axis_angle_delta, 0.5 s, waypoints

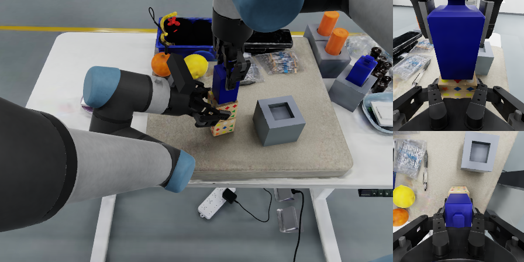R 529 -36 231, 0 0 -100, -94 -33 0, 42. L 526 -29 136, 30 -81 -50, -94 -35 0, 52. Camera 69 22 665, 58 0 -81, 2 -100 1

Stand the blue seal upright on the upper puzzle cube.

right position: 0.0 0.1 -0.1; rotation: -0.19 0.50 0.85 0.2; gripper: 0.2
left position: 0.0 0.0 -0.2; rotation: -0.72 0.29 0.62 0.1; gripper: 1.2
